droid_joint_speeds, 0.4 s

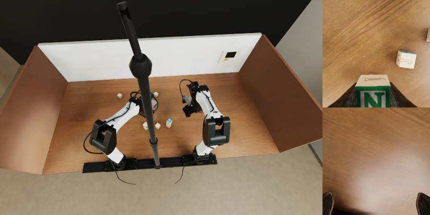R joints 3 88 75 -76 0 -21, 269 -232 161, -1 0 -100, 41 -91 0, 79. L joints -33 93 71 -52 0 4, 292 57 136, 23 -17 -96, -60 -80 0, 30. Camera -171 0 995, 52 -3 -86, -7 -100 0

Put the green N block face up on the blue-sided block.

[0.00, 0.00, -0.01, 0.00, 0.00, 0.00, 0.20, 0.12, -0.43, -0.46, 0.03, 0.08, 0.24, 0.80]
